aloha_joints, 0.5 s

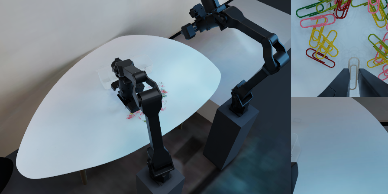R joints 0 71 73 -43 -1 0, 357 -249 263, 75 1 -66, 0 -100 -1, 86. L joints -18 113 81 -60 -1 80, 342 144 32, -2 1 -100, -99 14 2, 5. Camera -321 611 1077, 48 -42 -77, -66 -75 0
[-0.309, 1.968, 1.421, -1.041, -0.010, 1.405, 0.06, -0.001, 1.238, 1.274, -0.758, -0.012, 0.006, 1.00]

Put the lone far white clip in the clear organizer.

[-0.311, 1.938, 1.468, -1.101, -0.013, 1.400, 0.00, -0.001, 1.238, 1.274, -0.758, -0.012, 0.006, 1.00]
